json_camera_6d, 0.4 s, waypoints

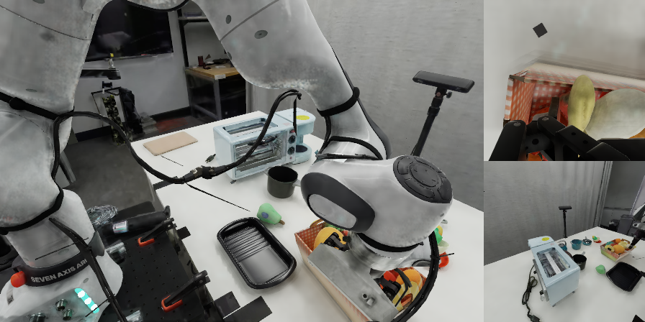R 226 260 544, 3 70 71, -64 -53 55, 88. Camera 615, -4 -87 -50
{"arm": {"position": [0.226, 0.260, 0.544], "rotation": [-0.764, 0.477, -0.436, -0.645, -0.530, 0.550], "gripper": 0.088}}

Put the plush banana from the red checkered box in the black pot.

{"arm": {"position": [0.227, 0.260, 0.544], "rotation": [-0.763, 0.476, -0.438, -0.646, -0.532, 0.547], "gripper": 0.048}}
